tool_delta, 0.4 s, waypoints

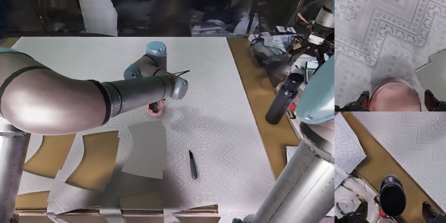R 502 467 623, 0 100 0, -71 0 70, 87. L -42 713 661, -1 100 0, -40 -1 -92, 88. Camera 760, 0 75 66, 100 0 0

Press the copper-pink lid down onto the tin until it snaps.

R500500500500501500499 L489499481500500500460
